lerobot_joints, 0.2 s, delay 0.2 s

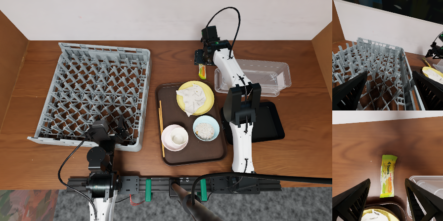R joints 11 144 130 -52 6 13, 580 -159 79, 42 -2 -91, -6 -100 -1, 68. L joints 0 2 2 -9 0 -12, 241 252 180, 99 2 -15, 5 -98 21, 91. Camera 10 45 900, 35 -1 -94, -1 -100 1
{"right_j1.pos": 11.4, "right_j2.pos": 143.8, "right_j3.pos": 129.5, "right_j4.pos": -51.6, "right_j5.pos": 6.2, "right_j6.pos": 12.8, "right_grip.pos": 75, "left_j1.pos": -0.5, "left_j2.pos": 1.6, "left_j3.pos": 1.8, "left_j4.pos": -9.2, "left_j5.pos": 0.1, "left_j6.pos": -11.8, "left_grip.pos": 100}

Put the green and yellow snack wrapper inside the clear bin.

{"right_j1.pos": 11.6, "right_j2.pos": 145.8, "right_j3.pos": 127.7, "right_j4.pos": -50.3, "right_j5.pos": 6.6, "right_j6.pos": 13.5, "right_grip.pos": 74, "left_j1.pos": -0.5, "left_j2.pos": 1.6, "left_j3.pos": 1.8, "left_j4.pos": -9.2, "left_j5.pos": 0.1, "left_j6.pos": -11.8, "left_grip.pos": 100}
